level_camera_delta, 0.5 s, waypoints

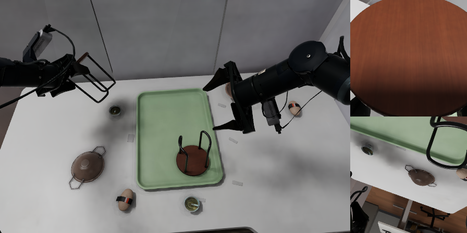R 92 455 335, -68 73 10, 19 31 -93, 95. L -277 495 471, 49 66 56, 73 -66 15, 70. Camera 699, 0 83 56, 100 0 0

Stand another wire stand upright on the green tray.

R427417536561509511501 L644440462457476422472
